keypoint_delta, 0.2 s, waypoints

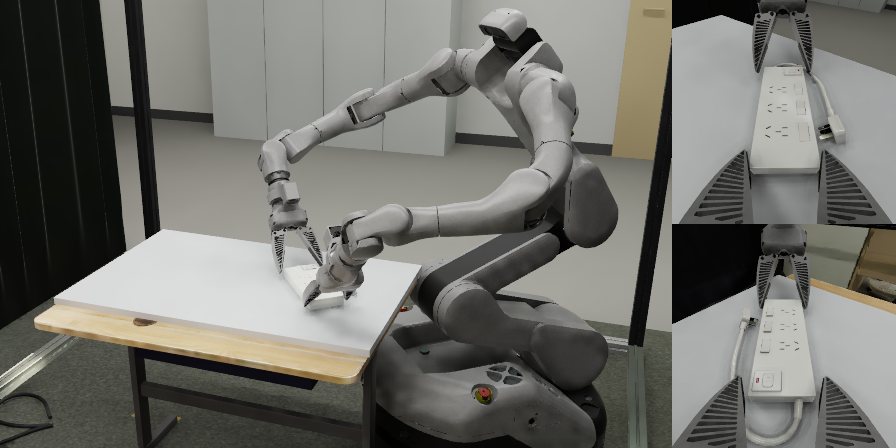R -92 796 1867, 25 68 -68, -94 0 -34, 101. L -24 802 1683, -23 73 64, 94 0 34, 92. Camera 826, 0 34 94, 100 0 0

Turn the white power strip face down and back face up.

R500506499496500501505502504 L500500500462500487539500514
